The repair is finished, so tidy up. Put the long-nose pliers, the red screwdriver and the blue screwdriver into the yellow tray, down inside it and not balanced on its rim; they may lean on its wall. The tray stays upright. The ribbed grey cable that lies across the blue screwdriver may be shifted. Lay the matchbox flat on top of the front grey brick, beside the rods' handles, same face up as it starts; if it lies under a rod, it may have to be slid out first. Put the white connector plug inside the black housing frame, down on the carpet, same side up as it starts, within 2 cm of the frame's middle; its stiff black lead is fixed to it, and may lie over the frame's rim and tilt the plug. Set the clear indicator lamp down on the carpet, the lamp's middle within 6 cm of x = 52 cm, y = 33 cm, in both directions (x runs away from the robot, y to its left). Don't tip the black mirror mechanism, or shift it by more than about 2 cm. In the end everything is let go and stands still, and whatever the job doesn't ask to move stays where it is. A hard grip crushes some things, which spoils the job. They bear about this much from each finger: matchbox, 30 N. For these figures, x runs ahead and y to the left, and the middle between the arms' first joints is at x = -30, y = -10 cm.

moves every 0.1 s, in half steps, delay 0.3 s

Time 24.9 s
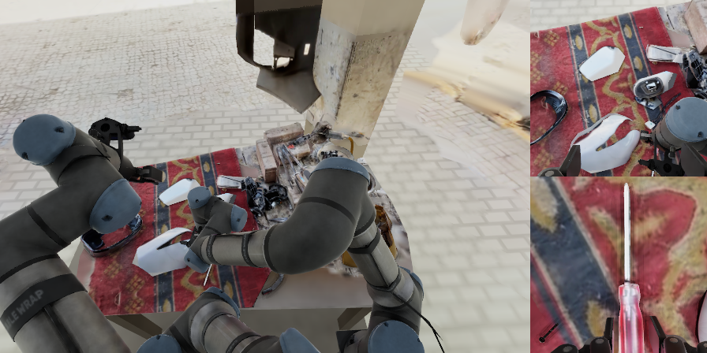C549 R447745368501599488402504521034 L417633366499589546600499503087

R500500498500500502466
R500498500
R500498500500500500475
R500496500500500500480
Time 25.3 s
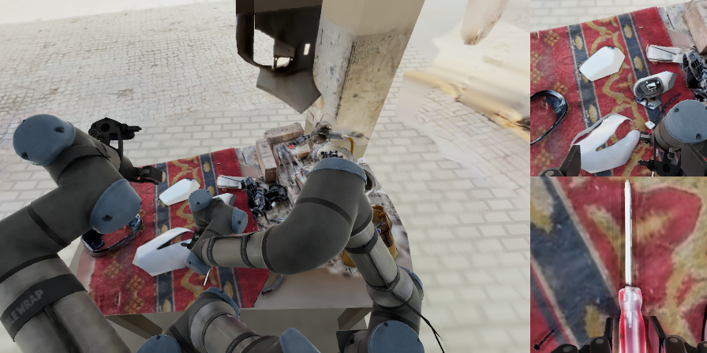C549 R448747367501599488402504521030 L417633366499589546600499503087

R500480500500500500480
R500462500500500500480
R500442500
R498426502
R498438502
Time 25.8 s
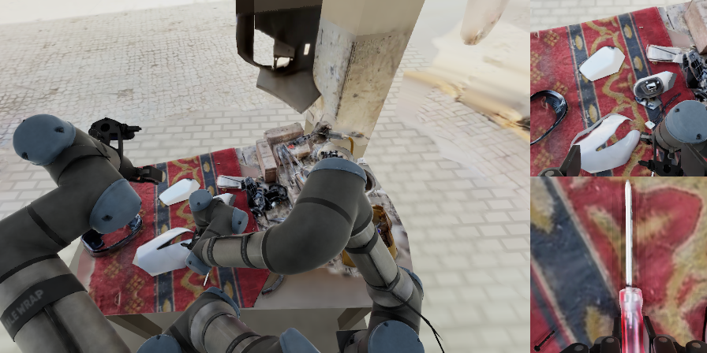C549 R448747367501599487402504521021 L417633366499589546600499503087

R498454502
R498472502
R498484502
R498492502
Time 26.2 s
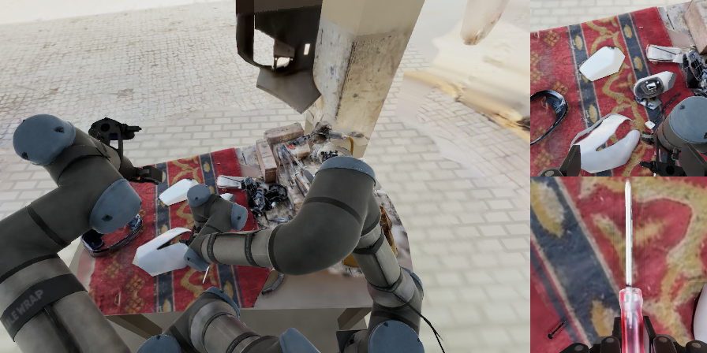C549 R448740367501599487402504521021 L417633366499589546600499503087

hold
hold
R500506500
R500506500
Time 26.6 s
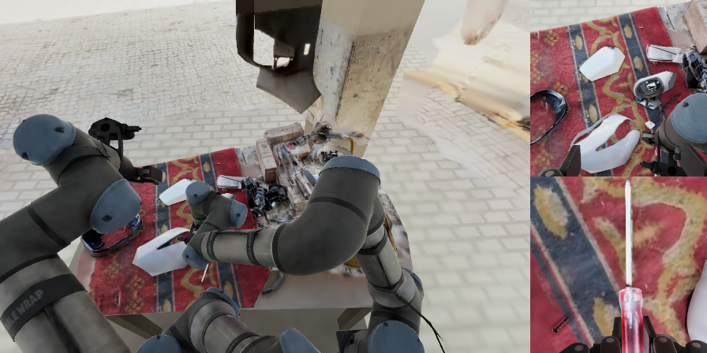C549 R447737367501599487402504521021 L417633366499589546600499503087

R500506500
R502506498
R502506498
R502504498
hold
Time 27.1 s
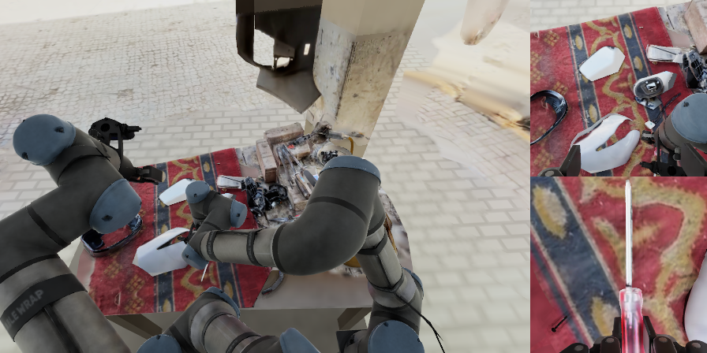C549 R447736368500599488402503521021 L417633366499589546600499503087

hold
hold
hold
R526482502500508500490
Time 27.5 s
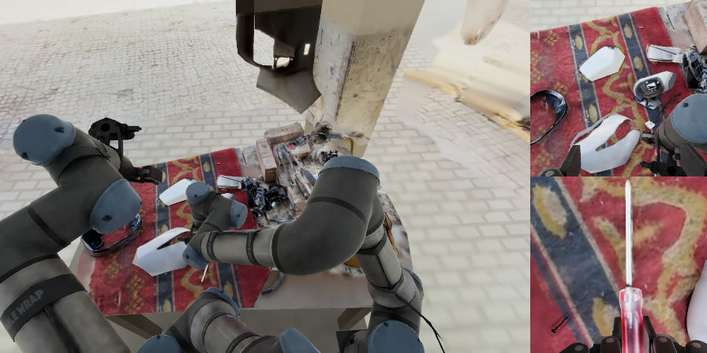C549 R447737367501599488402503521021 L417633366499589546600499503087

R550466504500516502490
R595444511500532502490
R633424516501544504490
R667420519501554506490
R689420521501560506490
R703432521501562506490
R711444522501564506490
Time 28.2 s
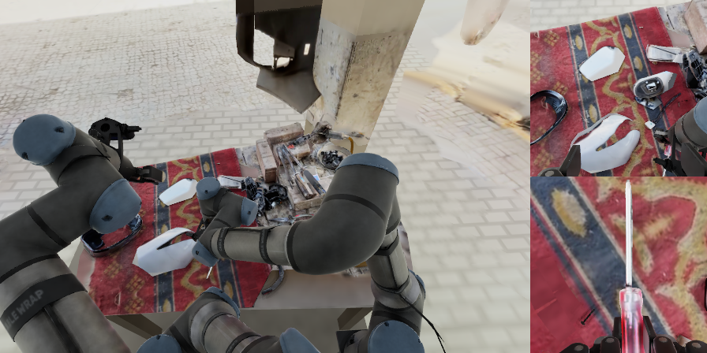C549 R457732368499599487405503532021 L417633366499589546600499503087

R717458523501564506490
R721470522501564508490
R723478522501564508490
R723484522501562508490
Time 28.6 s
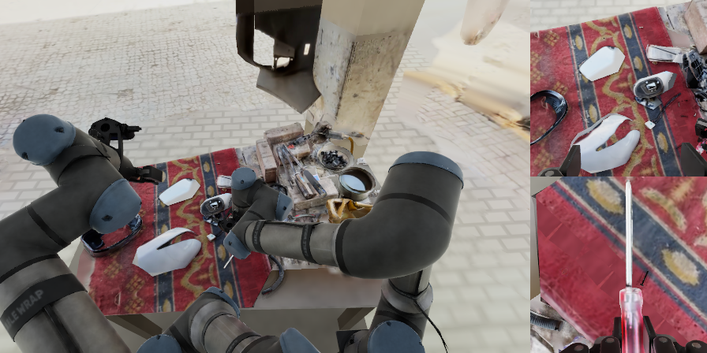C549 R481723371494599489416501555021 L417633366499589546600499503087

R723486522501562506490
R723486522501562506490
R723488522501562506490
R725488522501564506490
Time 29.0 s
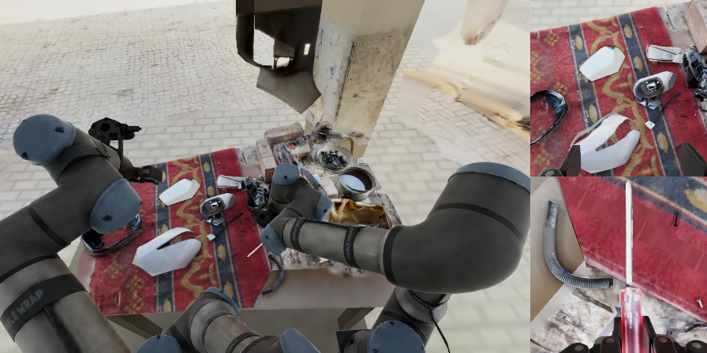C549 R508721374488599491434499575021 L417633366499589546600499503087

R725488522503564507490
R725488522503564507490
R725488522503564507490
R725486522501562506490
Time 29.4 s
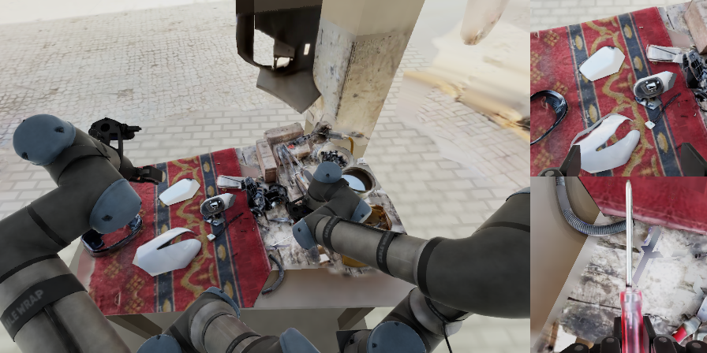C549 R535719377484599495455497589021 L417633366499589546600499503087

R725486522501562506490
R725486522501562506490
R715488521501560506490
R707490522501558506490
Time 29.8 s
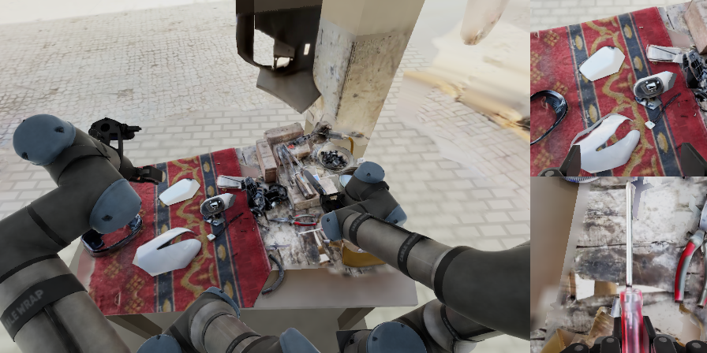C549 R562718380481598500481496598021 L417633366499589546600499503087

R667514517501546504490
R629536515501536504490
R589568512502522502490
R561590510502514500490
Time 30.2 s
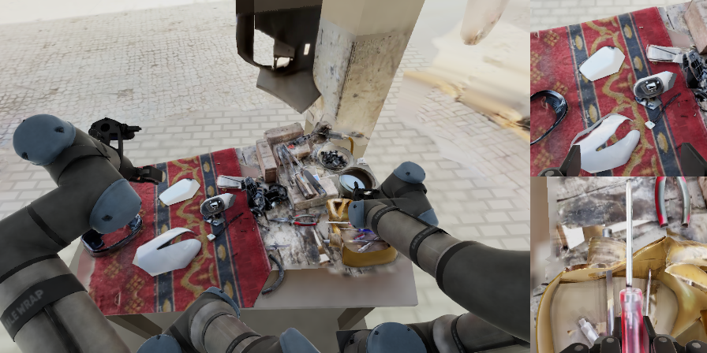C549 R588717382479598506506496600021 L417633366499589546600499503087

R548602506502506500490
R542606501
R532590501
R522576500
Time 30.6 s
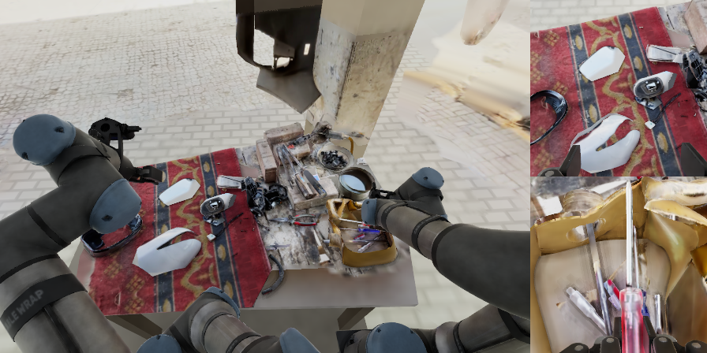C549 R601724384479597508518495598021 L417633366499589546600499503087

R514550500
R508530501
R504516501500500500516
R502506500500500500516
